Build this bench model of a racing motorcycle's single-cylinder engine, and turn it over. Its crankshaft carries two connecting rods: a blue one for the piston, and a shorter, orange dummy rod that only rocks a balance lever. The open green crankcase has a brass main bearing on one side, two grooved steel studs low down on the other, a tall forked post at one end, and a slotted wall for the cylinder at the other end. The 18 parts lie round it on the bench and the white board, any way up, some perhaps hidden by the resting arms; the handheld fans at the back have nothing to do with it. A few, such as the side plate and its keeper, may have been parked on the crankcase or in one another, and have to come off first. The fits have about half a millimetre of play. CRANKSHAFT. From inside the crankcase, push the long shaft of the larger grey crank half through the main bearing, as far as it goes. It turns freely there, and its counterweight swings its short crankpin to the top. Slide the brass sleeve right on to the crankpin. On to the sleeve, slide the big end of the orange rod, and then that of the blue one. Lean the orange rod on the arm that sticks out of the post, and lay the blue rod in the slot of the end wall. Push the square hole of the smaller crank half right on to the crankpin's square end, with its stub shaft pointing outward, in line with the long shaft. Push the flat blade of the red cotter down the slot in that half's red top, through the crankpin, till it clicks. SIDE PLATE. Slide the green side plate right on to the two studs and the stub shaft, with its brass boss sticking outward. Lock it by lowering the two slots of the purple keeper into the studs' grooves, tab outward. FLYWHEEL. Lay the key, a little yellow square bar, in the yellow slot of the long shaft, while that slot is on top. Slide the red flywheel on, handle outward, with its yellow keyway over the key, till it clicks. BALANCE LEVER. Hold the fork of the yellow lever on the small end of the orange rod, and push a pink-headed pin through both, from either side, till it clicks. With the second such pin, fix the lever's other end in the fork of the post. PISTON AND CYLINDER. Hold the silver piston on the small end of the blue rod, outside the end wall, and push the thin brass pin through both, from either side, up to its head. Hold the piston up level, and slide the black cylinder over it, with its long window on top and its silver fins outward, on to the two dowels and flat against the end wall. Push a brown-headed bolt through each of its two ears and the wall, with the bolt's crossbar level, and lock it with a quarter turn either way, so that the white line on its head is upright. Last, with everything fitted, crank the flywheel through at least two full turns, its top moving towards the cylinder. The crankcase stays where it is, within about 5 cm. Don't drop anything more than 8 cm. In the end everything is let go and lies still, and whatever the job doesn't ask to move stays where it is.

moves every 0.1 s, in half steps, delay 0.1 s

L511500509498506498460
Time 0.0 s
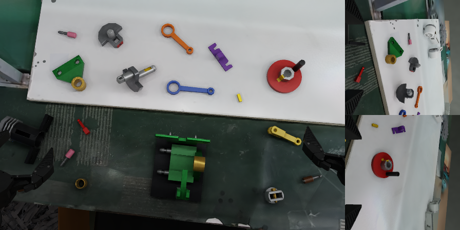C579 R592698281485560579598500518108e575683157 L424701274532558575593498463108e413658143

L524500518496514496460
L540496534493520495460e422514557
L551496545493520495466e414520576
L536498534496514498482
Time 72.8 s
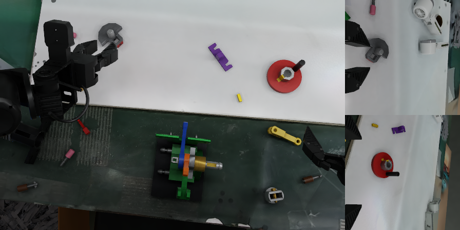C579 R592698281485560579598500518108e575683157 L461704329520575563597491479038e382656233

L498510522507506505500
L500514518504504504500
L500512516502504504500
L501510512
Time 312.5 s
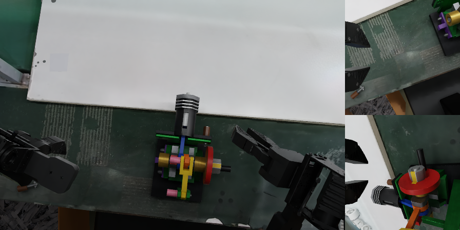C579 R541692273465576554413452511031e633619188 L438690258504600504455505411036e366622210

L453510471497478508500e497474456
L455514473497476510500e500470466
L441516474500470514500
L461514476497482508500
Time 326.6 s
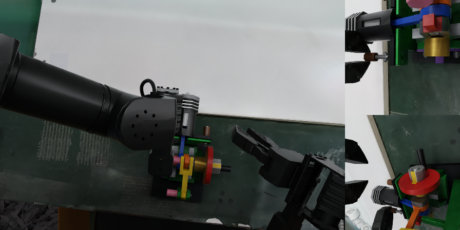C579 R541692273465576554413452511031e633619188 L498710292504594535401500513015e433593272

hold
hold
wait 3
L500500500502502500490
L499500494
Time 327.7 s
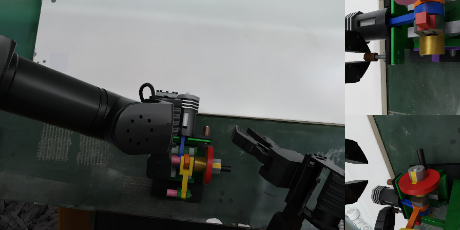C579 R541692273465576554413452511031e633619188 L498710290504594535401500514015e431595272

L501500490
L499498488
L499498488
L498500486e492512503
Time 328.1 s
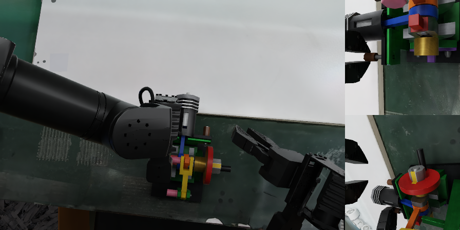C579 R541692273465576554413452511031e633619188 L498710288505594535401500514015e430596273

L499500492e490514503
L499502490
L499500488
L498500486
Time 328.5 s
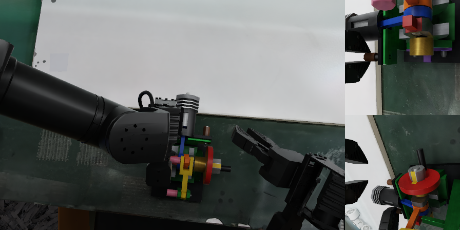C579 R541692273465576554413452511031e633619188 L498710286505594535401500514015e429598273

L499500488
L499500490
L499500488
L498500486
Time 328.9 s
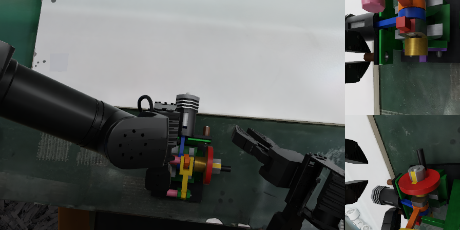C579 R541692273465576554413452511031e633619188 L497710284505594535401500514015e429598273

L499500490e494512503
L499500494e494512503
L499502494
L500502496
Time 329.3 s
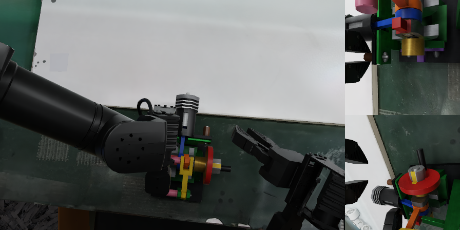C579 R541692273465576554413452511031e633619188 L497710283505594535401500513015e428599273

L500502496
L500500496
L500500496
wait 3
L500500498500500496490
L500500498499500492490
L500502498498500486490
L500502498498500484490
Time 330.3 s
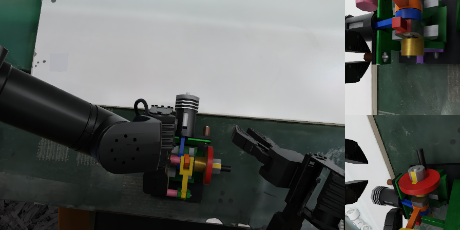C579 R541692273465576554413452511031e633619188 L497710283509593535401504514015e425600273

L498502498496500478490
L498502498495500474490
L498500498495500470490
L498500498495500468490
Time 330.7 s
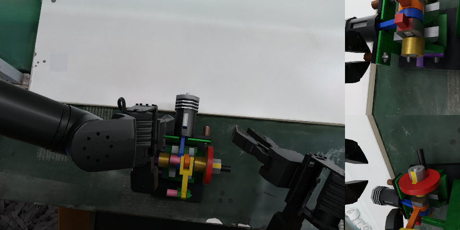C579 R541692273465576554413452511031e633619188 L497710283524591533403521513015e413602270

L498502498494500466490
L498502496496500466490
L498502498496500466490
L498502496495500468490e431542455
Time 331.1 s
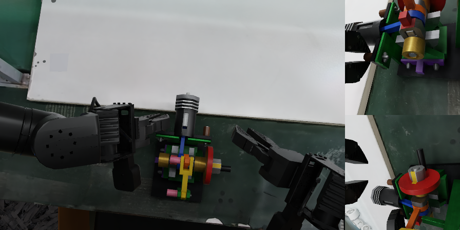C579 R541692273465576554413452511031e633619188 L497710283546584530411544513015e398607263

L496502498495500468490e437544455
L498502498494498466490
L498504498494498466490
L498504498494500466490
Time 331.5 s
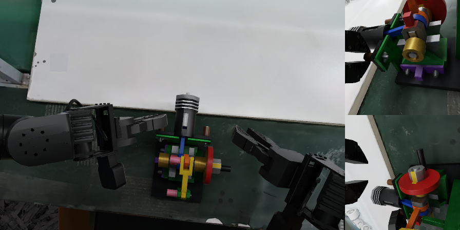C579 R541692273465576554413452511031e633619188 L497710283564571528424564511015e387615254

L498504498494500466490
L498504498494500466490
L498504498494500466490
L496504498495500468490
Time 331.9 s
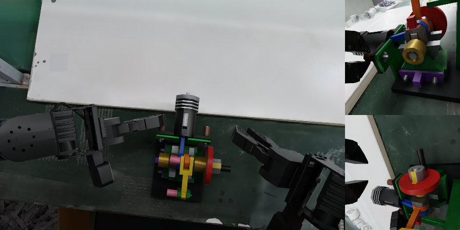C579 R541692273465576554413452511031e633619188 L497710283580554526442581508015e381621248

L498504498495500468490e491532487
L498504498496502466490e497534492
L498504498496502466490
L498504498495500468490
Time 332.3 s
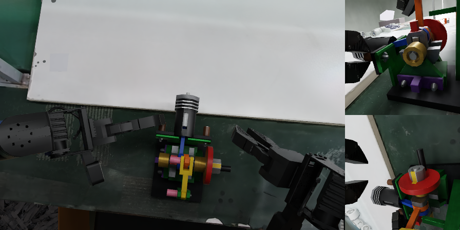C579 R541692273465576554413452511031e633619188 L497710283591534524463593506015e380627246

L498504498495500468490
L498504498494500466490
L498504498495502468490
L500504498497502472490
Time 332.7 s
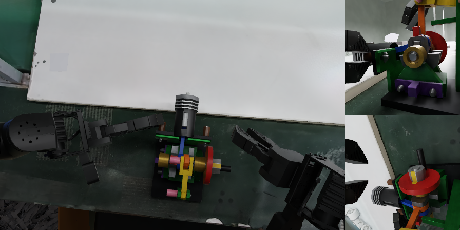C579 R541692273465576554413452511031e633619188 L497710283596513524486599503015e383633249

L500504498498500478490
L500504498498500482490
L500504498499502490490
L500504498e500510496
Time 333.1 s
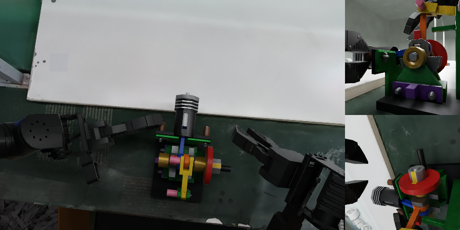C579 R541692273465576554413452511031e633619188 L497710283597499524501600501015e387638252

Le495506492
hold
hold
hold
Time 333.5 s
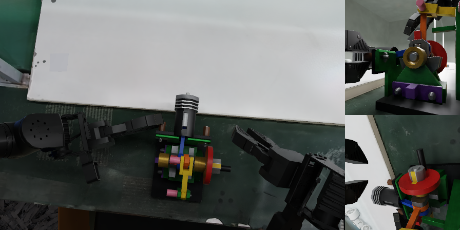C579 R541692273465576554413452511031e633619188 L497710283597498523502600501015e387639252

hold
R502502496494504503500 L500502498500500502516
R501504494489508507500 L500502498500500502516
R505508493485510512500 L490502497500500500514
R507510491481512514500 L478500502500498500506
R511512489478516517500 L468502499
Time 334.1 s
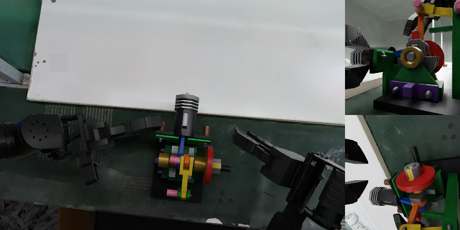C579 R541694271462579549417448520031e633619187 L496710281597499522501600500029e386639251

R509512487476518521500 L464498498
R511514487474518521500 L463496492502502500475
R510516485472518521500 L462496486502504500475
R510516485472518521500 L479494470500514502481
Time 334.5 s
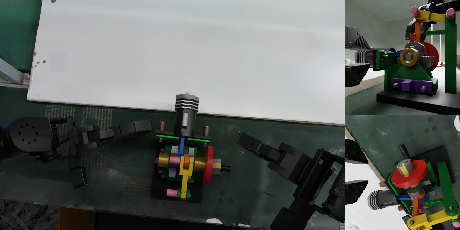C579 R543696268456581540429442540031e633618185 L489710279598498521501600500017e383637248

R512518483472518519500 L495490456500522502500
R512518483472518519500 L504484447502528500500
R510518485474518519500 L505484437500532500500e502496504
R507512491483512512500 L502490462500520502505e500498500
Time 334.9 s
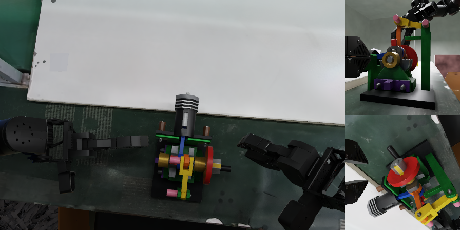C579 R544699265448580530444442559031e633618184 L488709267600499503501600500001e383635248

R507512489481512514500 L517490472502516502505
R504514483476516519500 L533488454502522502500
R509514489483512512500 L529490467500516500500
R507514487483510512500 L511494493
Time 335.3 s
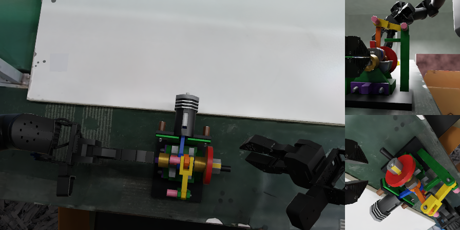C579 R545701263443578524456446572031e633618183 L492707258599500488499600499001e384635250

R506514485476514517500 L501498506
R510518483472518519500 L501498506
R508518481472518521500 L501498508
R508518481472518521500 L501498508
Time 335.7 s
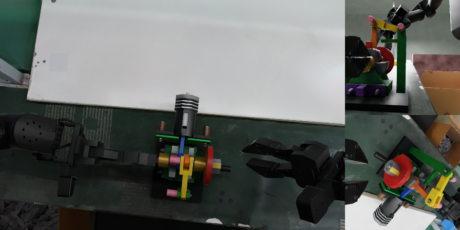C579 R547702260435574518471454584031e633618183 L493707257599500487500600499001e385635251

R510520481472518521500 L501498506
R508520481472518521500
R508520481470518521500
R508518481470518521500
